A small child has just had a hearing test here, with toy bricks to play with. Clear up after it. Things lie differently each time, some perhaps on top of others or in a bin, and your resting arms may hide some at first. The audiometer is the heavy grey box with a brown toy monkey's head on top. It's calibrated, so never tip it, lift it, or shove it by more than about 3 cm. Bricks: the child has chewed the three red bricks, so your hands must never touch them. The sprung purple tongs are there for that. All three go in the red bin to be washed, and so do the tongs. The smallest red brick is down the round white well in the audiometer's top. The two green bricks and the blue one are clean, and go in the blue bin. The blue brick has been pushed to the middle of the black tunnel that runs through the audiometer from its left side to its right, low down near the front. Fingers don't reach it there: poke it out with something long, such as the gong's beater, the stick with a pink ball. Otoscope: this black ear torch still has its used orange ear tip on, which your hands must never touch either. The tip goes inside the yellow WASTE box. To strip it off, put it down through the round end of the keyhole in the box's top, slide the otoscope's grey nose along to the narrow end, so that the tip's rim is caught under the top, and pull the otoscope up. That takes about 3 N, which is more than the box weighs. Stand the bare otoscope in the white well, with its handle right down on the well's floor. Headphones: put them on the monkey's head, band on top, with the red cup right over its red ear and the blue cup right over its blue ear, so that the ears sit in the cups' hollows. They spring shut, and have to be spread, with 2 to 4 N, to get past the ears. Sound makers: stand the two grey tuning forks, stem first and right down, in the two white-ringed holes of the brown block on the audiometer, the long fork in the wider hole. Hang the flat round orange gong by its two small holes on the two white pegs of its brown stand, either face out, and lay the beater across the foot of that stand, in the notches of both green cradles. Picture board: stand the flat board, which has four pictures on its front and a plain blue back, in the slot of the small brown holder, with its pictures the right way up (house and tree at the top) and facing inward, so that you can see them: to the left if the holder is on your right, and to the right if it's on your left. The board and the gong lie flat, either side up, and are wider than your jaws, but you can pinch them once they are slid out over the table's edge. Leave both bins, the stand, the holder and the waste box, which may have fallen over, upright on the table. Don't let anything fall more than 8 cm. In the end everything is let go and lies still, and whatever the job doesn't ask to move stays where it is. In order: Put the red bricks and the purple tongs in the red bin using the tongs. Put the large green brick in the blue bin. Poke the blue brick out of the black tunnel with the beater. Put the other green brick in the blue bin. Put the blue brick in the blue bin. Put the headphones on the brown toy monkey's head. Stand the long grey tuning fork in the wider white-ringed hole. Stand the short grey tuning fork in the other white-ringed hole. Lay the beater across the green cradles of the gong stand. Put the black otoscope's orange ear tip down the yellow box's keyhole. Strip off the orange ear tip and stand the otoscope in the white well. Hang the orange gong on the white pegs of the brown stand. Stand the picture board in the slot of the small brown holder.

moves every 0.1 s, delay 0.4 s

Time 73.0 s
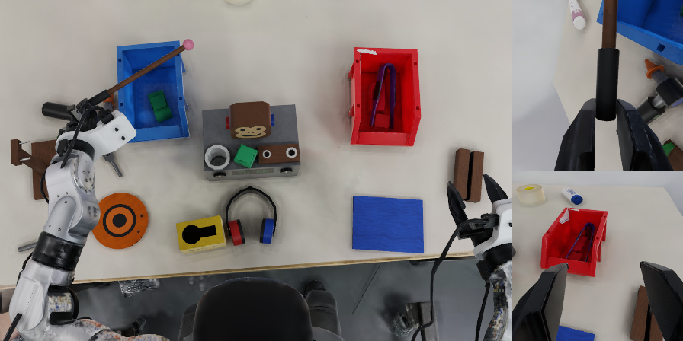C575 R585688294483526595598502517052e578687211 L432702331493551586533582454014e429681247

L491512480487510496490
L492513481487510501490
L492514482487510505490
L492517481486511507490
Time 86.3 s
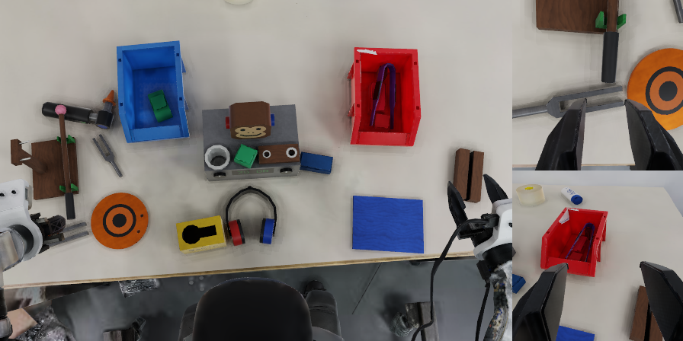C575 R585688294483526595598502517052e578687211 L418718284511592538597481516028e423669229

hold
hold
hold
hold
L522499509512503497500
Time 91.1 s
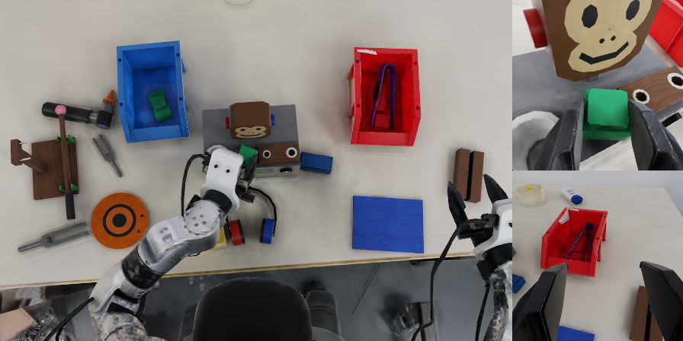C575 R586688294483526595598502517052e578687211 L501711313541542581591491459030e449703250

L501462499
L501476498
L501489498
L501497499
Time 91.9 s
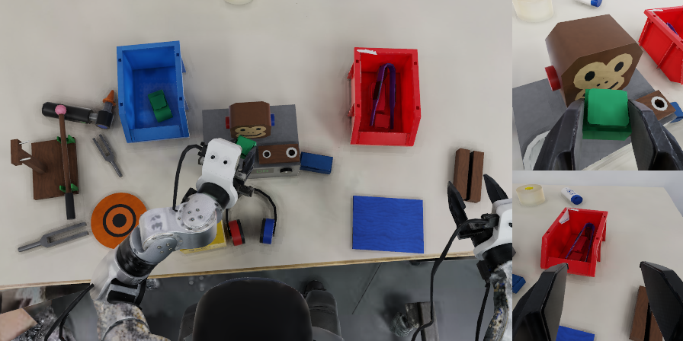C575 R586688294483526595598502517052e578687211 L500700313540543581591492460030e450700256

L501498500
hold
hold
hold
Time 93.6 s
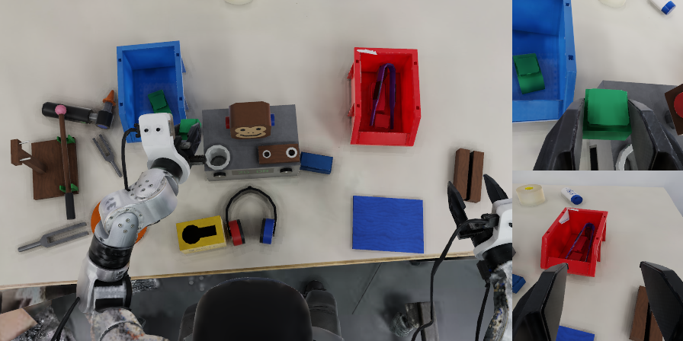C575 R586688294483526595598502517052e578687211 L474705326520554582594467498030e445698254

L489535514496495499490
L496535510
L497533510
L498519507
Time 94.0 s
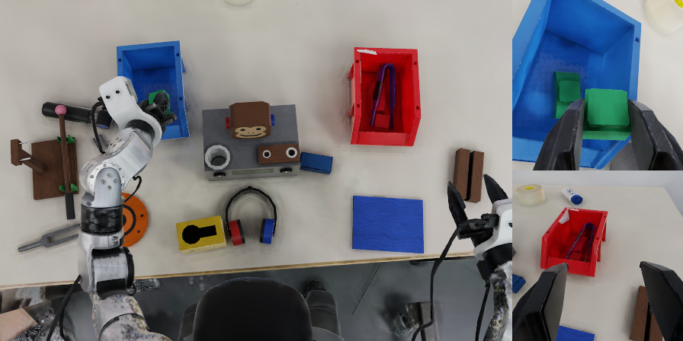C575 R586688294483526595598502517052e578687211 L460710339510563577586455525030e447692262

L497508504
L498503501500500502514
L499503500499500501512
L499502499500500501508
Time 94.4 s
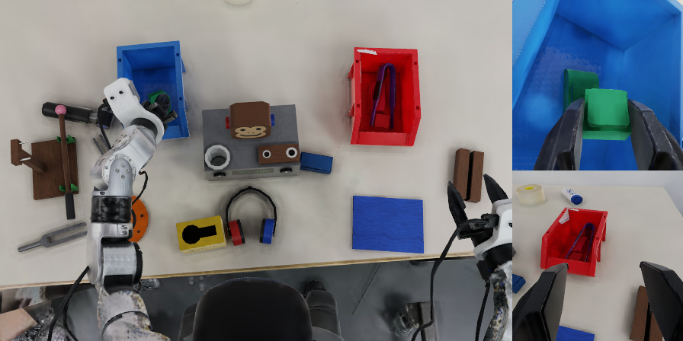C575 R586688294483526595598502517052e578687211 L459722343509564576584455529030e450691264

hold
hold
hold
hold
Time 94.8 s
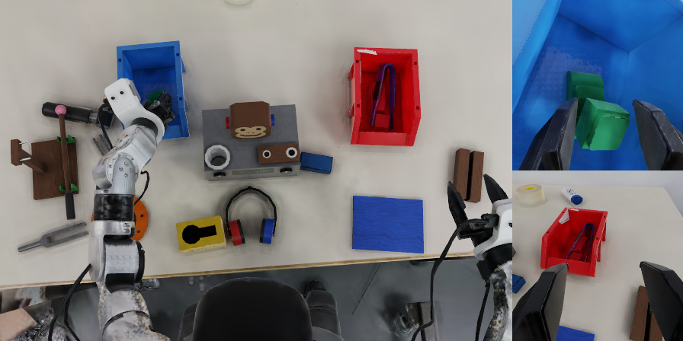C575 R586688294483526595598502517052e578687211 L459723343508565576585455529041e451691264

hold
L500488496
L499476492
L501467489
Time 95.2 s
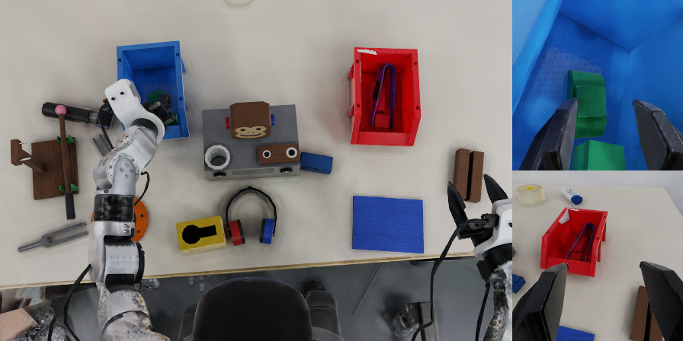C575 R586688294483526595599502517052e578687211 L458723343508564576585456529041e450691264

L502464489
L503477493
L502489496
L501497499
hold
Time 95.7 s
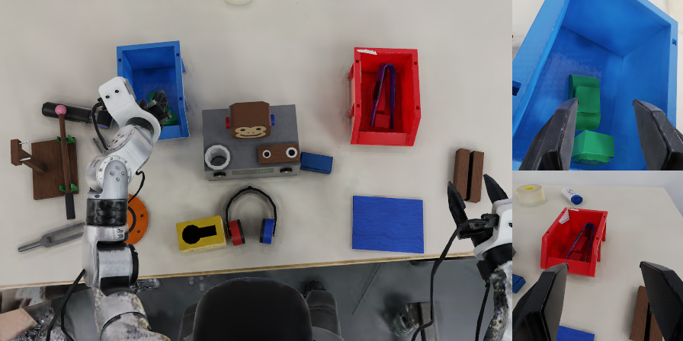C575 R586688294483526595598502517052e578687211 L458716341506564576586457529041e448691263

hold
hold
hold
hold
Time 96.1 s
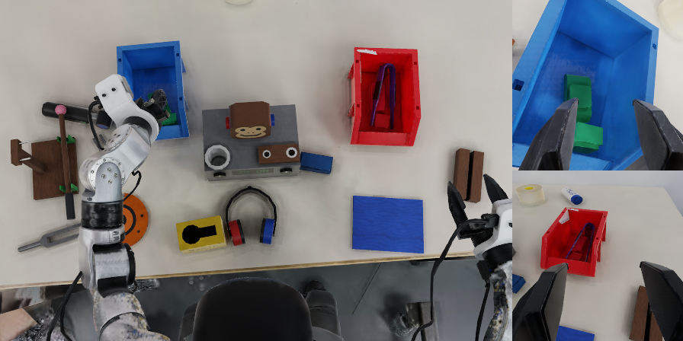C575 R586688294483526595599502517052e578687211 L458711340507564576586457529041e447691263

hold
R483511508495488496500 L487488482510508504500
R467522516490476492500 L474475464520515509500
R457532520486468489500 L468467452525518512500
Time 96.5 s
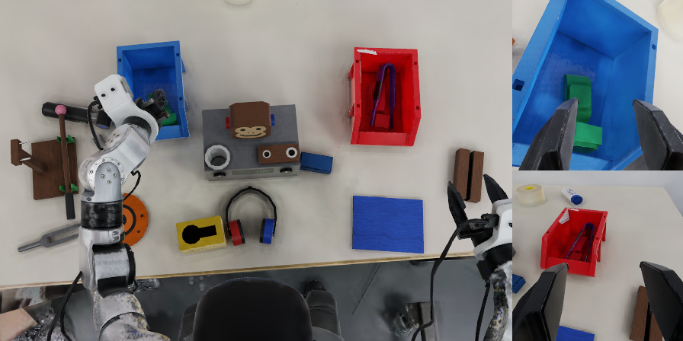C575 R586688294483526595599502517052e579687211 L458711340507564576585456529041e447691262

R456537519484468488500 L473461453525517512500
R456539517483468487500 L468463454523513512500
R456540515483469487500 L462463454522510514500
R456542513482469485500 L459462453519508515500
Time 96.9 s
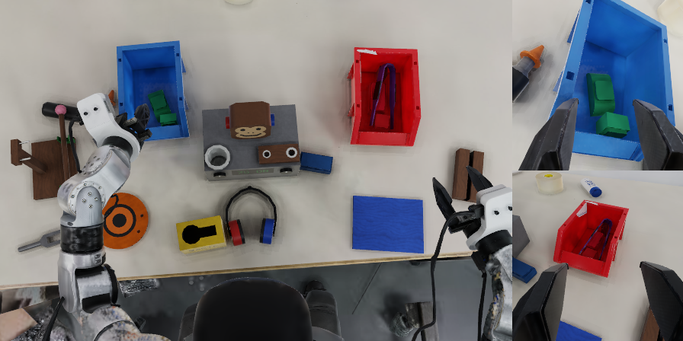C575 R578691298468533589594497535052e581685216 L450710331510556582590460517041e439693252

R457544511482470483500 L456461453518507517500
R459545509481471480500 L455460452516505519500
R460545508480471478500 L454462451514504520500
R462543507481473475500 L468473468510502514500
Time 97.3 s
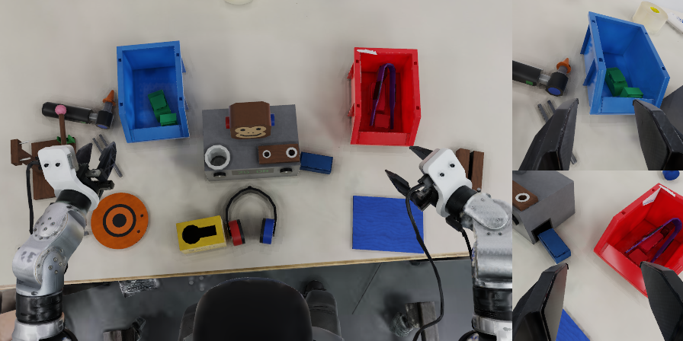C575 R561700307443552564571492570052e583680232 L438702312518540590596472493041e429691228

R466543507481475473500 L482481486506500509500
R483528504488485480500 L491493496502499504500
R500515501494494488500 L493500497
R507504500499500495500 L494501497
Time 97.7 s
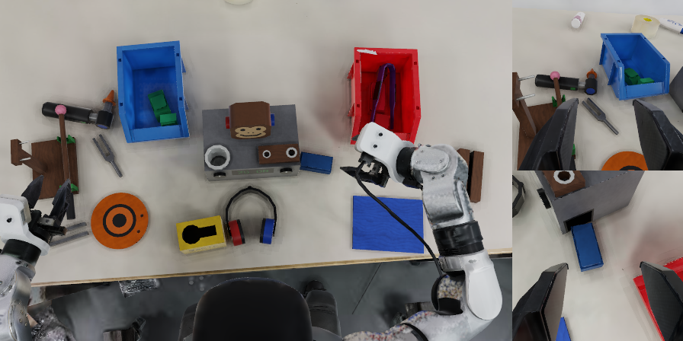C575 R542712312438573530538494592052e576679252 L424692296519529594598492483041e428686211

R501498501 L493502497
R500497502 L494501498
R500497502 L496500499
R499497502
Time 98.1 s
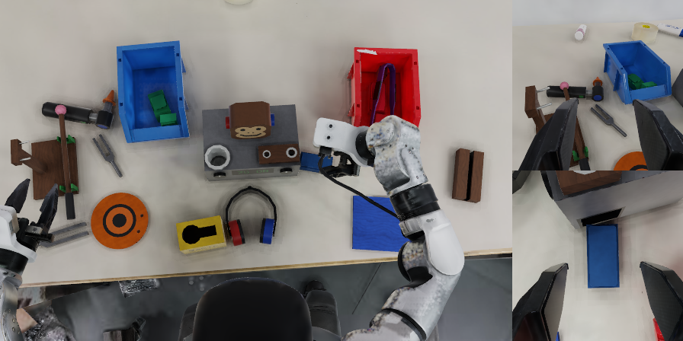C575 R535721313450586509520502598052e566679264 L423688294519525595598497481041e429685209

R499497502
R500498502
hold
hold
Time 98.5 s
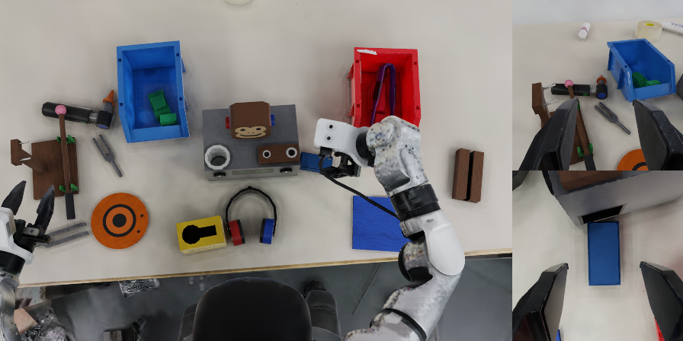C575 R536721313451587508520502598052e566679264 L421689293517526595598498483041e429685208

hold
R498512501
R496523501499499500500
R496527501
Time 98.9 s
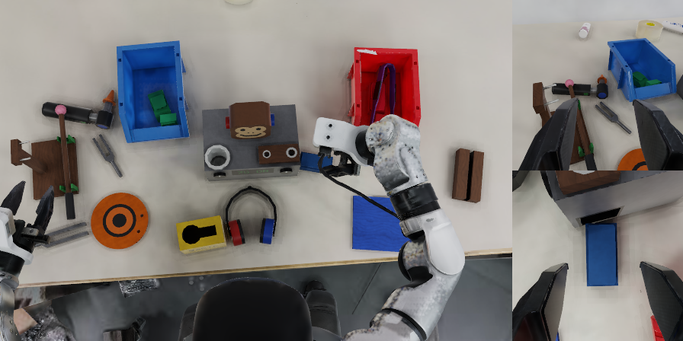C575 R536720313451587509520501598052e566679264 L421689293517526595598498483041e429685208

R497525500
R497521500
R495520500
R497513500
R499507499
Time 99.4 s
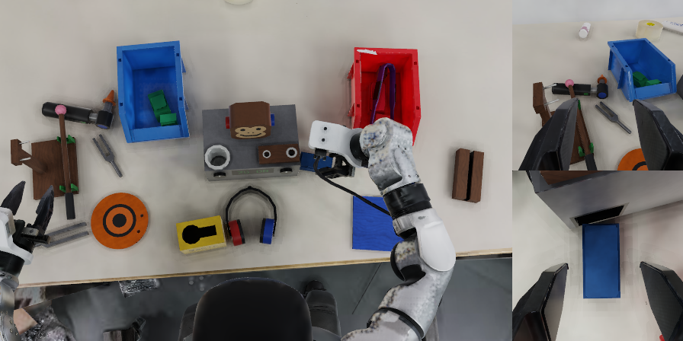C575 R534727314451587508520502598052e564681265 L421689293517526595598498483041e429685208

R500504498499500500465
R499503498499500500465
R499503498499500500478
R499503497499500500487
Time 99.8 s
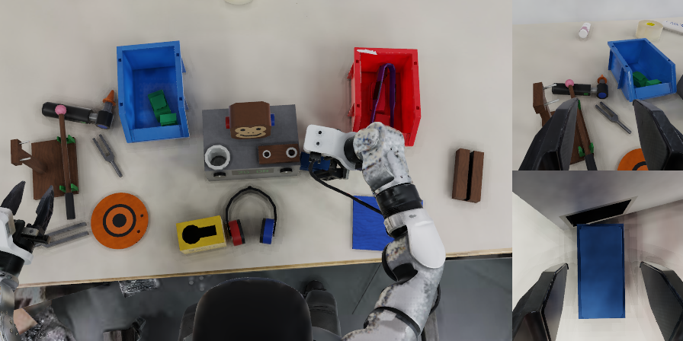C575 R533732315451587509520501598052e562684266 L421689293517526595598498483041e429685208

R499503498499500500487
R499502498499499500487
R500490498
R500477498
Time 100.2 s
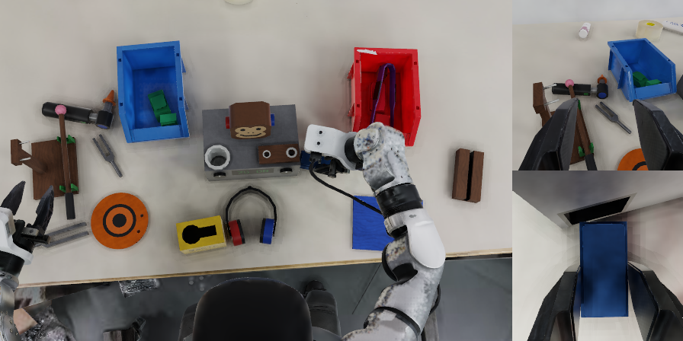C575 R533732315451587509520501598030e562684266 L421689293517526595598498483041e429685208

R499466499
R497460502
R497473501
R497485501
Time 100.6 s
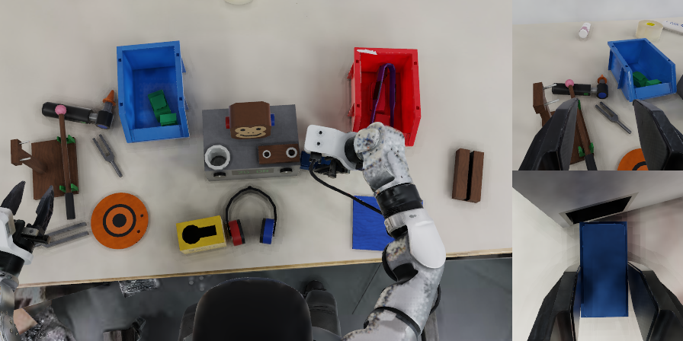C575 R534731314452587508520502598030e562683266 L421689293517526595598498483041e429685208

R498492502
R499493503
R499493503
R499493504
